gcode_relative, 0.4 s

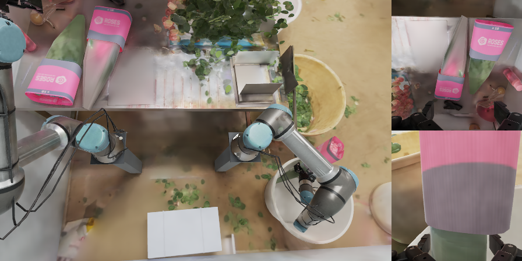R -62 -875 -369, 69 -39 -61, -58 -80 -14, 88. L 290 443 564, 48 2 -88, -2 100 1, 88. Camera -248 -8 1097, 30 -7 -95, -3 -100 7

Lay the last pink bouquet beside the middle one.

T1 G91 G1 X-0.1 Y-0.5 Z-0.4 A0.0 B0.0 C0.0 S46.1
T2 G91 G1 X0.0 Y0.0 Z0.0 A0.0 B0.0 C0.0 S87.6
